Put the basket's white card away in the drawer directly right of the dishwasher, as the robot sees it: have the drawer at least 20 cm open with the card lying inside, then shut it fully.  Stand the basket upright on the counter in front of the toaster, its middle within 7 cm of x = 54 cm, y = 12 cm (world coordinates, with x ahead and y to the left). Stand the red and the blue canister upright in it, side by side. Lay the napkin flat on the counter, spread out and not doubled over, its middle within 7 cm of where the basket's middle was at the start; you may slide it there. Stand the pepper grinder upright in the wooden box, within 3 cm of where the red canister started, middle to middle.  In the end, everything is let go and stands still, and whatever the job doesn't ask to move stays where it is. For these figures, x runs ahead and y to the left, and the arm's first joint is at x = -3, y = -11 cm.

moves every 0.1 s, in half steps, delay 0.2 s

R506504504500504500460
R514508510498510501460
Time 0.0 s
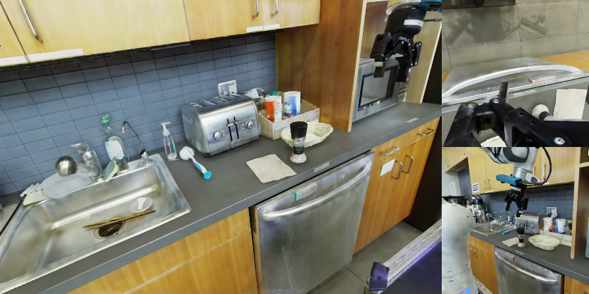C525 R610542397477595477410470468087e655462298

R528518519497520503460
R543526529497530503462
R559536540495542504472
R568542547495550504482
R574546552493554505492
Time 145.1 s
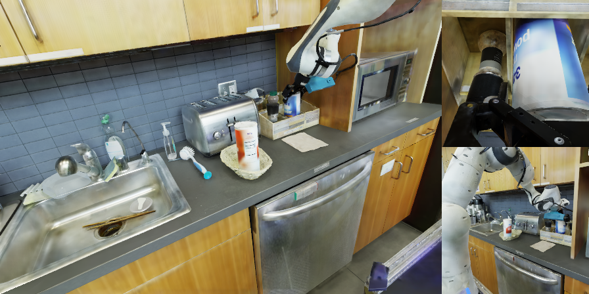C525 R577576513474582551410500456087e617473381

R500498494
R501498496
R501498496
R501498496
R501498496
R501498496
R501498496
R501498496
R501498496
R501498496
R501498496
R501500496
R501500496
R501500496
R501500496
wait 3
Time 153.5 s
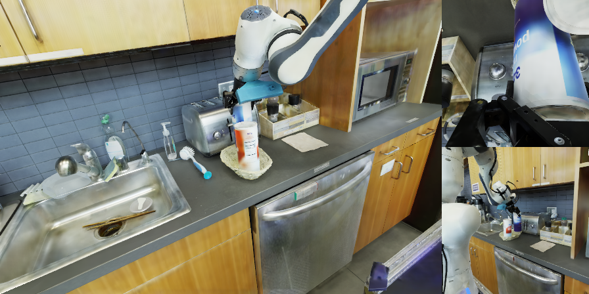C525 R512561445486583555403500474075e609459351

R456498495
R460496500
R465494504
R470494507
R472494506
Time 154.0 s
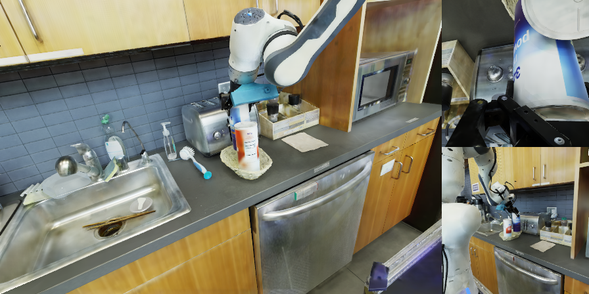C525 R509562444488582555402500478075e608460352

R472494506
R476494505
R482498502
R490500502
hold
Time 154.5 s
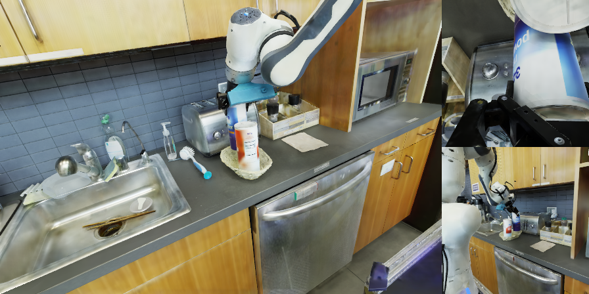C525 R507561444487582556403500478075e606461352

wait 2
R504498499
R504498499
R505510492
R508522486
R510538479
R511548472
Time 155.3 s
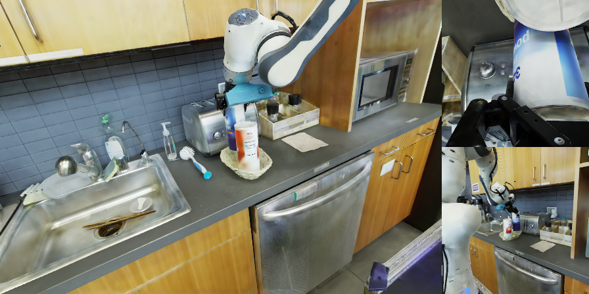C525 R505561445487582556403500477075e605461353

R510542475
R508538476
R506532476
R506526481
R506524481
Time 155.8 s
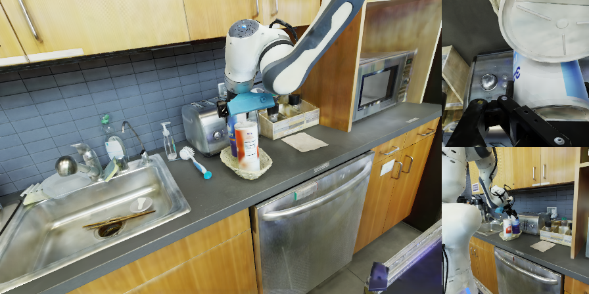C525 R507567442489582557402502478075e604462354

R506522483
R506522483
R506524483
R506524483
R506524483
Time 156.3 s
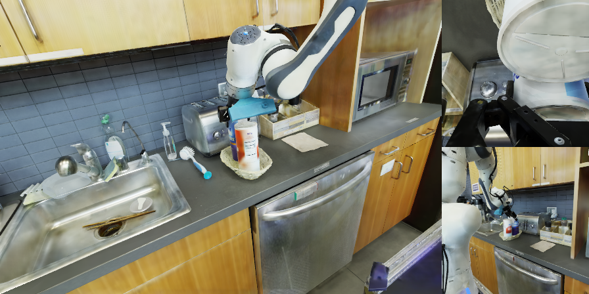C525 R507571440489582557402502478075e604462354

R507518485
R506516487
R506514487
R507514489
R507514489
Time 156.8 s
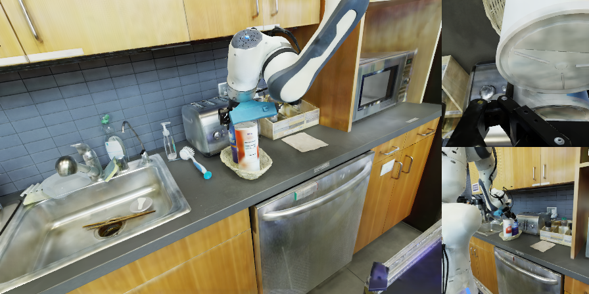C525 R507572439489581557402502478075e603462354

R507514489
R507512489
R507508491
R508506493
R508504493
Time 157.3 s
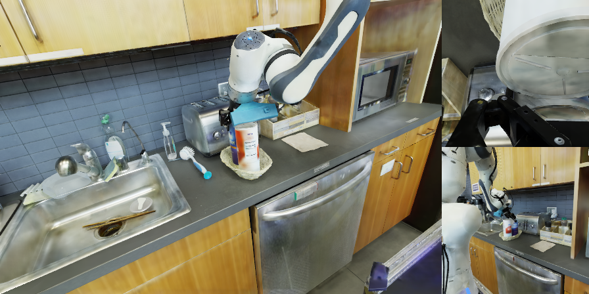C525 R507573438487582556403500477075e603462354

R508504493
R508504493
R506504493
R504504494
R502504495
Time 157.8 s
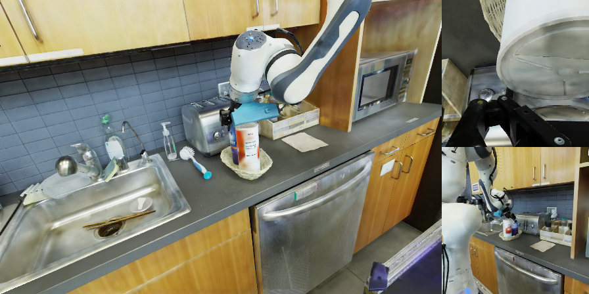C525 R508574438486582556403499477075e604462353

R501504496
R501504496
R501504497
R501504497
R499502498
R499500498
R499500498499502498514
R499500498499502498513
R500500500499502498513
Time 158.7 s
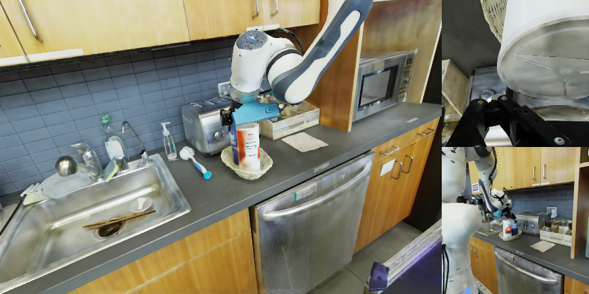C525 R508574437487582556403500477075e604462353

R499498503500502500506
R495490510
R495488510
R495488510
R495490510
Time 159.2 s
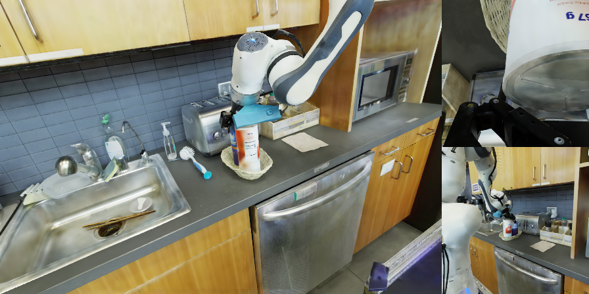C525 R509575436487582555403500477087e604462353

R497492510
R498498507
R499500504
R501494496
R502484489
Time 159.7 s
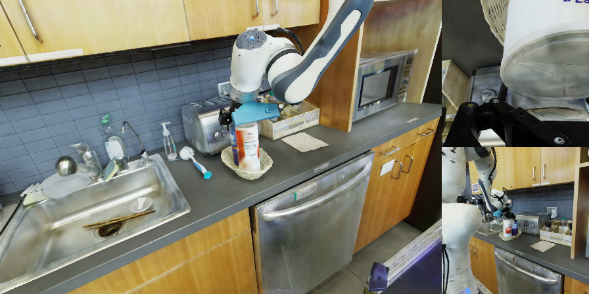C525 R508573437487582556402500478087e604462353

R504468477
R507454466
R511436449
R518426434
R526412420499496496500
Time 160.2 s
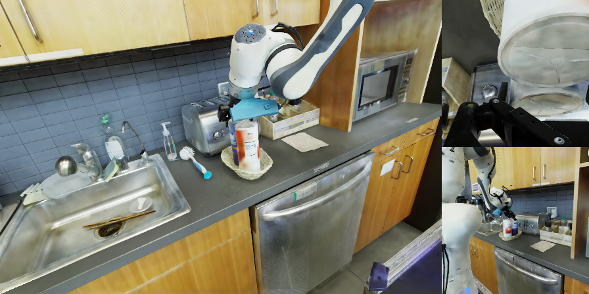C525 R508569436487581557402498480087e606460351

R530404412499494496500
R531408416499494496500
R532418424499494496500
R531440440499496496500
R525458452499496496500
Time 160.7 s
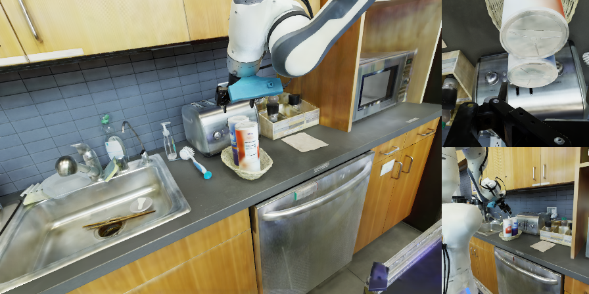C525 R509552425487582556402498480087e616456342

R520480467499496496500
R513496478499494496500
R509504484499494496500
R508508486499496496500
R506506487
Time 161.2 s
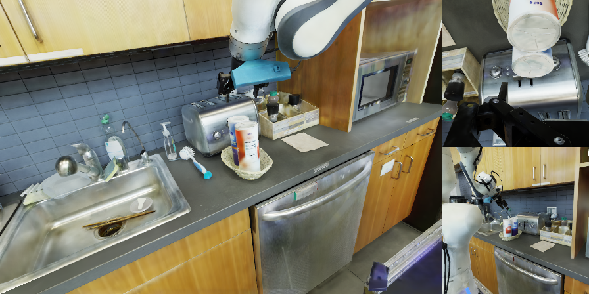C525 R512544419487582556402498480087e622454336

R506506487
R505504490
R504500492
R503498497
hold
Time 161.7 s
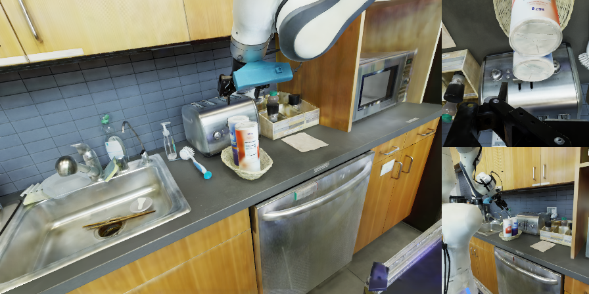C525 R512545418487582556402500479087e623454336

hold
hold
hold
hold
hold
